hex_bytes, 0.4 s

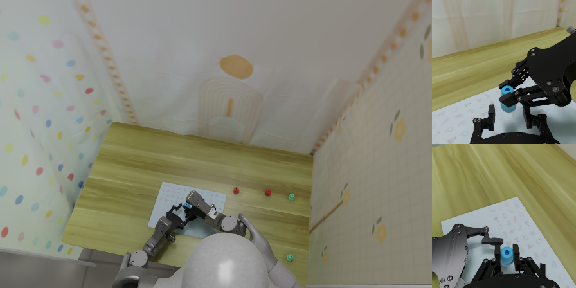R -92 1210 290, -69 57 45, 55 0 84, 17. L -108 1235 274, 57 25 79, 81 0 -58, 42. Camera 1300, 2 91 42, 100 -2 0

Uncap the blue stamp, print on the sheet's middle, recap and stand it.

704A2E68F682803907FFF7ED7FC79F800800800652
